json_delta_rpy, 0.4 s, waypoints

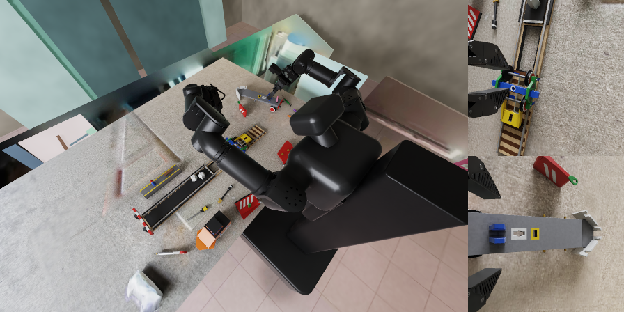R 538 -455 98, 41 11 -90, 26 -97 0, 106. L 487 58 207, -24 -6 -97, 21 -98 1, 32. Camera -38 468 996, 38 -36 -85, -70 -71 -1

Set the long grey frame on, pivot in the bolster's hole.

{"right": {"position": {"x": 24.0, "y": 7.2, "z": -49.9}, "rotation": {"roll": 0.1, "pitch": -0.1, "yaw": -0.5}, "grip": 0.94}, "left": {"position": {"x": 0.1, "y": -0.1, "z": 0.1}}}
